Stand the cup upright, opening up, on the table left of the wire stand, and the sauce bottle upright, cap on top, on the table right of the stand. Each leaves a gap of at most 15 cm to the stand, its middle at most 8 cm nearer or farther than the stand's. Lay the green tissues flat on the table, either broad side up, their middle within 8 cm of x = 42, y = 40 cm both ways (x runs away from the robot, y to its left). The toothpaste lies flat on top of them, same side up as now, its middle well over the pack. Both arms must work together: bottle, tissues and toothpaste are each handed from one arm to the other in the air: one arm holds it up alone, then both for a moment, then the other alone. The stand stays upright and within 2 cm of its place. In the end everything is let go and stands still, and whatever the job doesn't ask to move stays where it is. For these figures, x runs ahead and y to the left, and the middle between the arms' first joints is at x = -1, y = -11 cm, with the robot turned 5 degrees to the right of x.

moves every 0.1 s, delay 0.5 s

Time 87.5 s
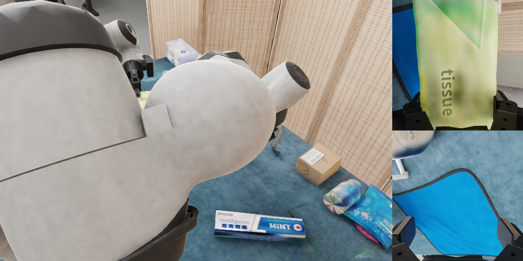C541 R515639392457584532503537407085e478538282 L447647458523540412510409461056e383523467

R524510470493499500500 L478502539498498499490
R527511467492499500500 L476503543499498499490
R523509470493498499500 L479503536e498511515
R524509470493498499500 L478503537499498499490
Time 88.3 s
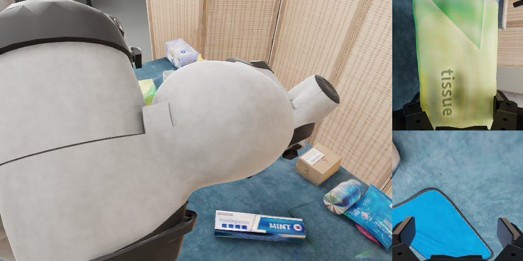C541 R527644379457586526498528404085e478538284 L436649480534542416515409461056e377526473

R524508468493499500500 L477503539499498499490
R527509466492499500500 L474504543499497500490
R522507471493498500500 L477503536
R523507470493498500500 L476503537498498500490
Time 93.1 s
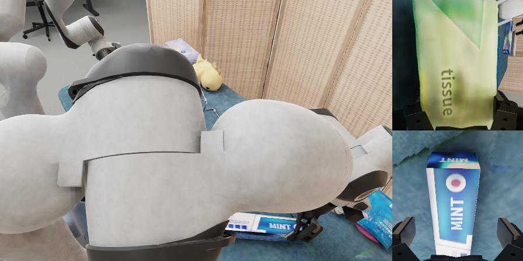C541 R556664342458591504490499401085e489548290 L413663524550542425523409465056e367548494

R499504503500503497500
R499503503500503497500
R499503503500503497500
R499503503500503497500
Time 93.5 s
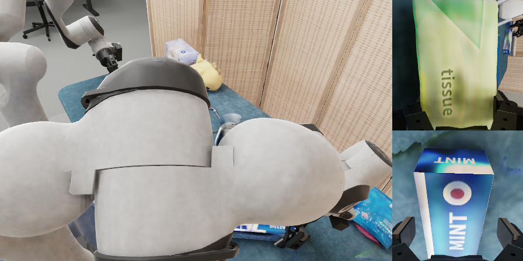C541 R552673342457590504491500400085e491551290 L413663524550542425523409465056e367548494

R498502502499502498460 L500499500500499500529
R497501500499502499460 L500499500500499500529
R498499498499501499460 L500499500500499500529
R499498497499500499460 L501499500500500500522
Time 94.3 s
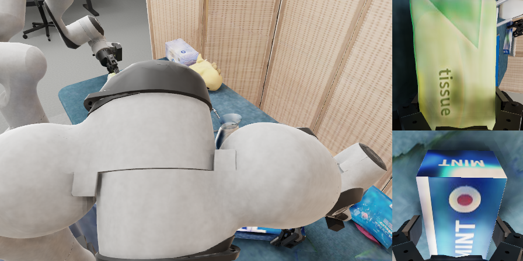C541 R552675344459591505489500401067e491551290 L412663524550542425523409465068e367548494

R498499499500500501460
R499499499
hold
hold
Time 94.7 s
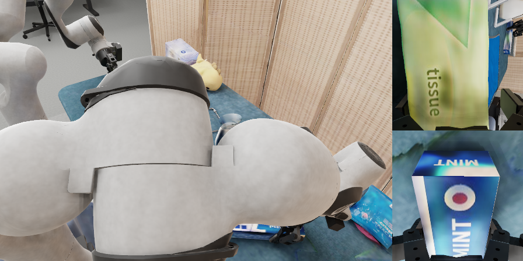C541 R552674344460591505489500401051e490551290 L412663524550542425523409465085e367548494

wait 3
L501499500
L500499501
L496500507
L491500514
L484500525
L476500535
L472495537
L471492536
L476482521500502500500
R500498501 L481473508502503500500
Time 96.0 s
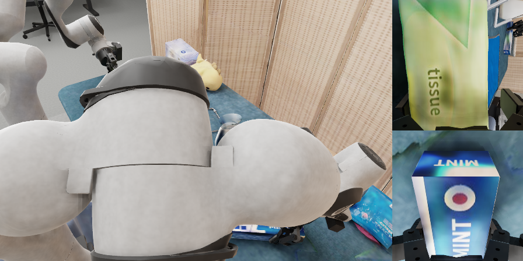C541 R552674343459591504489500401051e490550289 L412662525550543425523410464085e367548494

R500498502 L487479501502503501500
R500492502 L489475489505504500500
R500487502 L490472478507505499500
R501484502 L490473473507505499500
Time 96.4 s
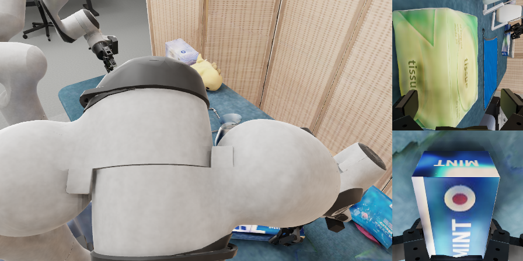C541 R551674343459591504489500401051e490550289 L407658534552543426522410463085e365549495

R496475510 L492470465511506498500
R490468517 L494468459514506497500
R480467526 L498473458516507497500
R473469530 L501477457517507498500
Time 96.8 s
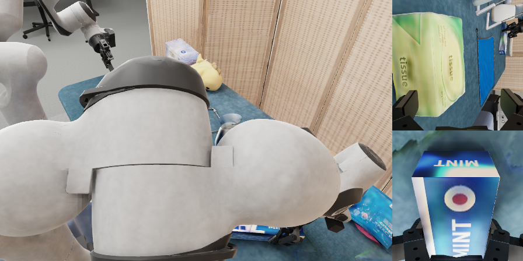C541 R551674343459591504488499401051e490550290 L405650535552544426520410461085e364545492

R469474531 L502482460516507498500
R467479532 L504487463516507498500
R468482533499503498490 L505491466515507498500
R469484534499505497490 L506493469515506498500
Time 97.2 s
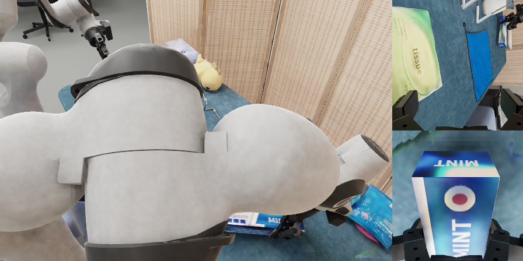C541 R550669346458591505488500401051e489547291 L404640528551547428513413453085e364534483

R477488527499505496490 L504496477512505499500
R478489528499506496490 L505497478512504499500
R477489530500507495490 L508497479513505498500
R475488535500509495490 L510497478514505498500
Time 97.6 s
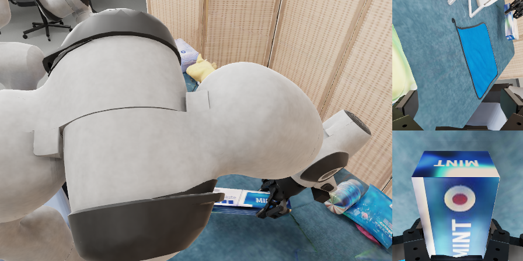C541 R542661355457590504491500400051e485541294 L407632517549553431506419442085e365522470

R479490530500508496490 L510498482512504498500
R478489530499508496490 L511497482512504498500
R478489532499509496490 L512498482513504498500
R476488536500510495490 L514498480514505497500
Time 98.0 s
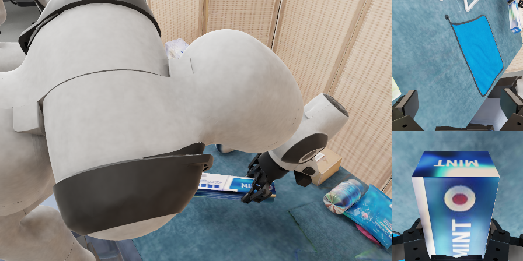C541 R533657364456590505488499401051e482535297 L409629509546559434500425434085e366516460

R480491531500509495490 L511499484512504498500
R479491531499509495490 L512499483512505498500
R478491533499510496490 L513500484512505498500
R475491537499511496490 L515500482513506497500
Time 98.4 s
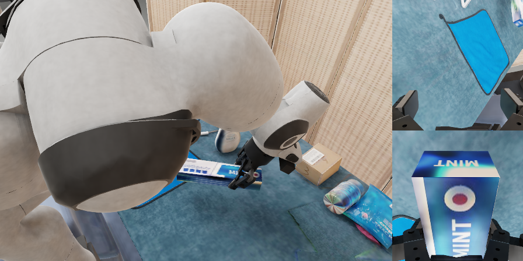C541 R525653373457590507483499402051e478531300 L412627503544564437494432427085e367512451

R480492532500509496490 L513501486511504498500
R479493533500509495490 L513501485512505498500
R479493534500510496490 L514501485513505498500
R476492537500511496490 L516501483514506497500
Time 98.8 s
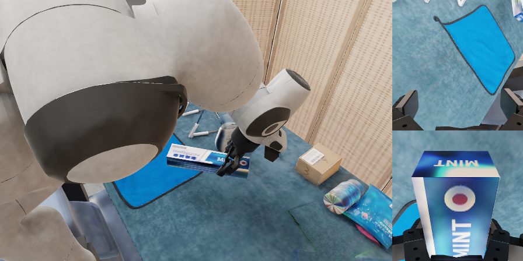C541 R518650382458590510476499403051e475527303 L416626497542568440488439422085e367510442

R481494531500509496490 L513501487512505498500
R480494533500509496490 L514501486512505498500
R479494535500510496490 L514501486512506498500
R476493539500511496490 L517502484513507498500
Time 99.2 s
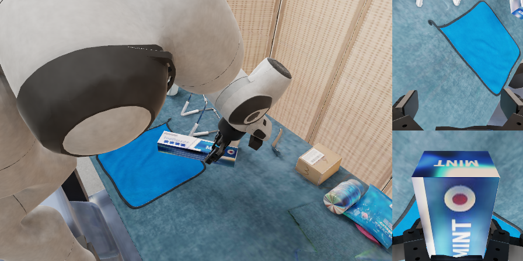C541 R510648391459591512469499405051e472524307 L420625491540572444481446418085e368509434

R481494533500510496490 L514502488511505498500
R480495534500510496490 L515502487511505498500
R479495535501510497490 L515502487512506498500
R476495539501511497490 L517503485513507498500
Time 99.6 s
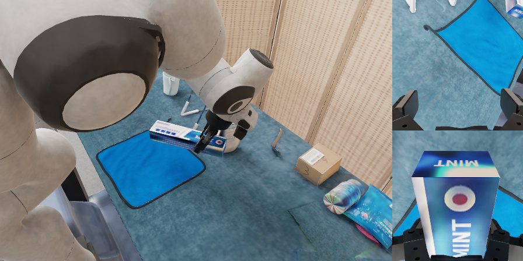C541 R503646400461591514463498407051e469522311 L425625486539576448475454415085e368508425

R480495534501510497490 L515502488511506499500e492502479
R479495535501510497490 L516502487511506499500e491502480
R478495537502511497490 L517502487512507499500
R476495541502511497490 L518502486512507498500
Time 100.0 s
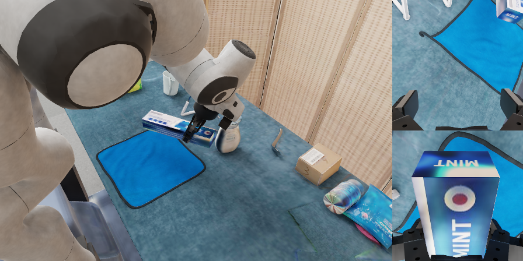C541 R495644409462591516456498410051e466520315 L429624480537579452468462413085e367508418

R480496534502510497490 L515502489510506498500
R479496535502510498490 L517502487511507498500
R479496537502511498490 L519502486512508498500
R479496538502511498490 L521503485513509498500
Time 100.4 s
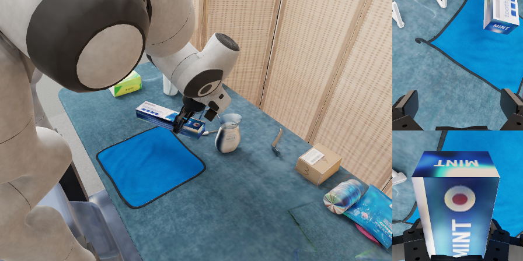C541 R487643418463591519450498414051e464519319 L434625475534583456461470413085e366509412

R479496538502510498490 L525503479514511499500
R481495536502510498490 L529503475516513499500
R491495527502508498490 L531505474516513499500
R499495520502506498490 L532507473516513499500
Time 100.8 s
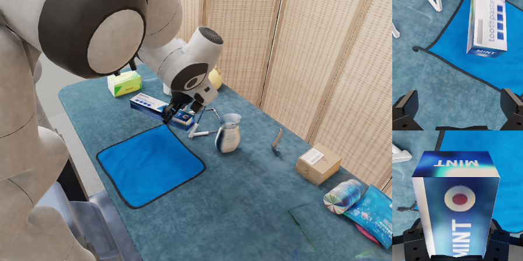C541 R479641428465591522443498418051e463519324 L439625470532586461454478414085e364509407

R506496514502505498490 L528515478513510499500
R509496512503504498490 L524520483510507499500
R508496512503504499490 L517519490506504499500
R506495512503503499490 L514522495503502499500
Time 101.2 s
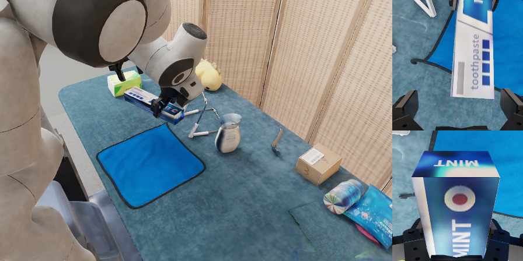C541 R471641436467591524438498422051e461519328 L446626463528590467444488418085e362510403

R503496511502503499490 L512522498
R501497509 L512522499
R499499505 L512520498
L512517498
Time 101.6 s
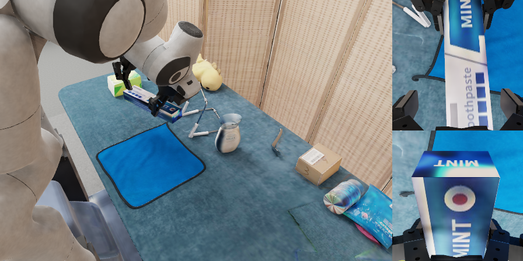C541 R471641437468592524436498423051e461519329 L453629455525594476435498424085e361511400

L511513499
L511512499
L511511499
L511512499
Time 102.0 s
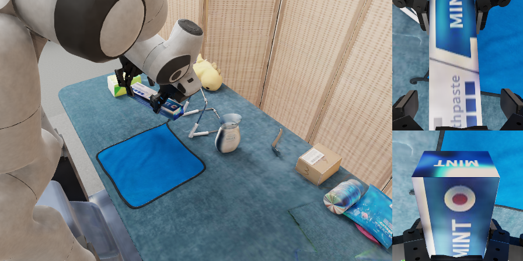C541 R472640440470592526434500425051e461519330 L454634453525594477435499424085e364510403

L511512499
L510510499
L510507500
L510505500
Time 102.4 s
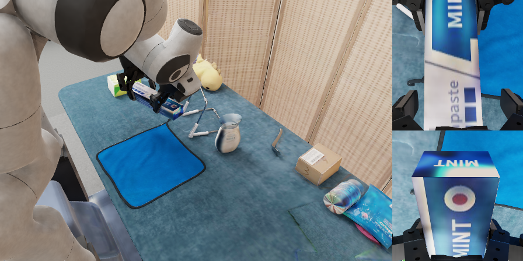C541 R472640440470592527434500425051e461519330 L455637453525594477435499424085e366510406

L510504501
L510503501
L510503500
L509502500
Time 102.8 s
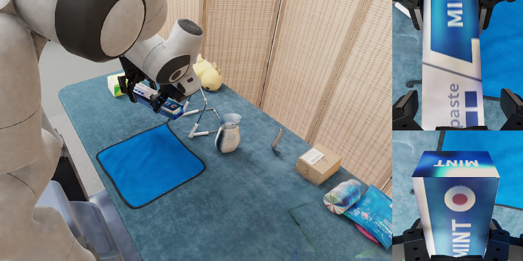C541 R472640440470592527434500425051e461519330 L456639452525594477435498424085e367509408

L507501500
L506500501
L504499501
hold
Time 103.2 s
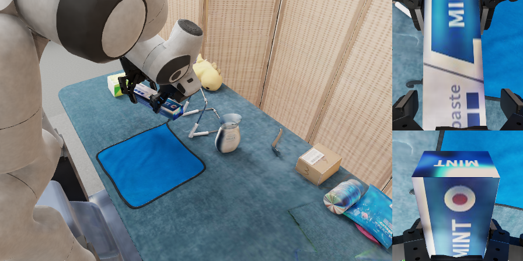C541 R472640440469591527434500425051e461519330 L456640452525594477434499424085e368509409

hold
hold
L498500501
L498500501
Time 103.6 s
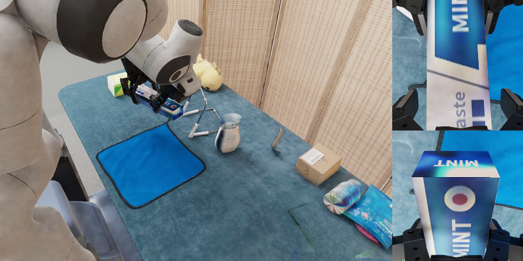C541 R472640440469591527434500425051e461519330 L458641452526594477434500425085e369509411

L498500501
L498500501
L498500501
L498500501
L498500501
L498500501
L498500501
L498500501
L498500500
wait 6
L500499500501500500460
L500499500501500500460
L500499500501500500460
L500499500500500500460
L500500499500500500460
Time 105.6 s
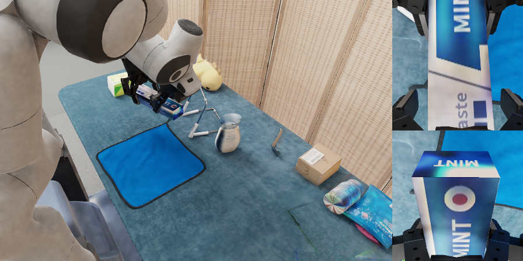C541 R472640440469591527434500425051e461519330 L458641452526594477434500425085e370509411

L500500499500500500460
L500500499500500500460
L500500499500500500460
L500500499500500500460
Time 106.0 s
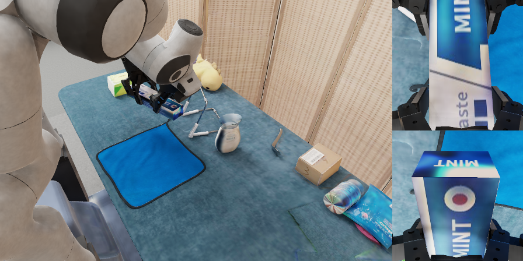C541 R472640440469591527434500425051e461519330 L458640452526594477434500425059e369509411

hold
hold
hold
hold
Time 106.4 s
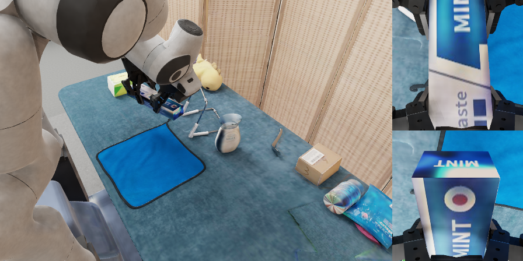C541 R472640440470591527434500425051e461519330 L458640452526594477434500425053e369509411

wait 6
R500500500500500500534
R500499500500500500534
R500499500500500500534
R501500500500500500525
R502500499500500500517
R502500499500500500509
R504494497
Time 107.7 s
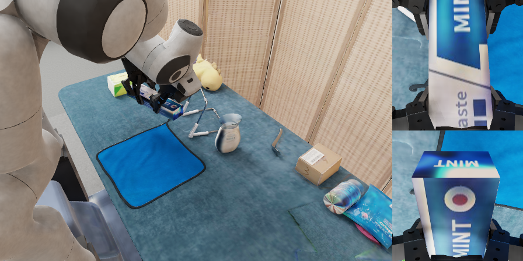C541 R472640440469591527434500425055e461519330 L458641452526594477434500425053e369509411

R505487496
R509475490
R512466484
R511469484
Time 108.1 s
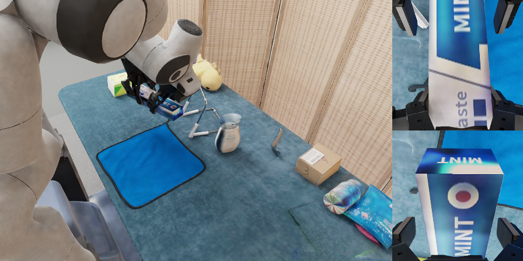C541 R472640440469591527434500425085e461519330 L458641452526594477434500425053e369509411

R513469478
R512471475
R509479478497500499500
R510483475496500498500
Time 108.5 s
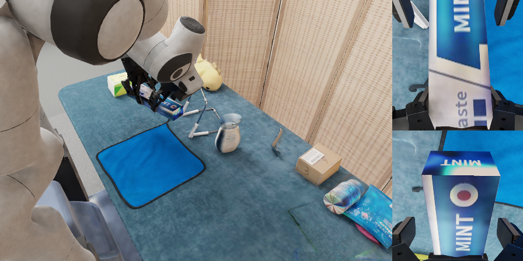C541 R473636439469591528434501425085e460518327 L458640452526594478434500425053e369509410

R510484470496500499500 L497500506500498501490
R510480465 L494500511500496501490
R508485470 L494500511500496501490
R503488478 L485500522500492501490
